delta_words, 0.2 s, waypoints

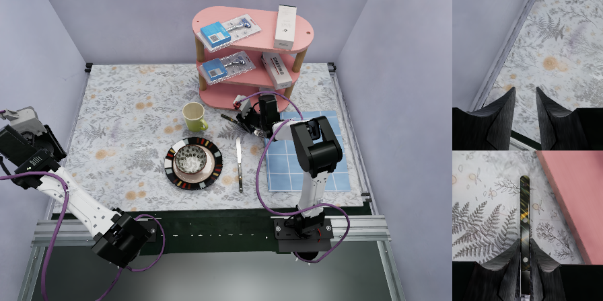R 75 949 618, -69 52 51, 51 -15 85, 11. L -497 729 376, -37 58 73, 89 0 45, 24. Camera 970, 2 89 46, 100 -2 0

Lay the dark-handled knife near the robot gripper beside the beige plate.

R right 2 up 32 near 16 tipnear 2 cw 1 close 11 L right 0 open 1
